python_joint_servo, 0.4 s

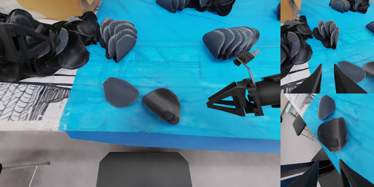R joints 0 51 7 -130 -90 -1 73, 371 -174 142, 11 76 -64, 63 -55 -54, 38. L joints 11 -46 6 133 61 17 -73, 493 276 245, 77 -36 -52, -34 -93 14, 22. Torso joints 100. Base. Camera 217 25 451, 50 0 -86, 0 -100 0
right.servo_j([-0.003, 0.889, 0.125, -2.274, -1.567, -0.011, 1.275])
right.gripper.move(0.038)
left.servo_j([0.190, -0.804, 0.108, 2.320, 1.068, 0.293, -1.266])
left.gripper.move(0.022)
torso.move(0.100)
base.move(0.000, 0.000, 0.000)

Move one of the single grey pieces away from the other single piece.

base.move(0.019, -0.001, 0.002)
